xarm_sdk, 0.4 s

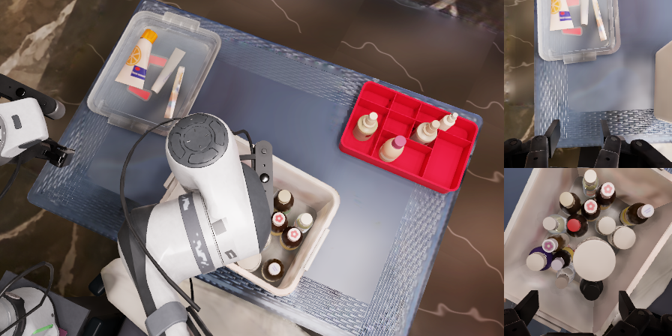R 397 12 289, 0 0 -100, -92 -40 0, 88. L 363 337 292, 24 -2 -97, -5 -100 1, 48. Camera 276 -107 1113, 24 10 -97, 40 -92 0
right.set_servo_cartesian([397.4, 11.7, 289.4, -180.0, -0.1, -66.3])
right.set_gripper_position(850)
left.set_servo_cartesian([363.4, 337.3, 292.1, 179.5, -14.1, -2.7])
left.set_gripper_position(466)

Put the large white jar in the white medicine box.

left.set_servo_cartesian([363.4, 337.4, 292.1, 179.5, -14.0, -2.7])
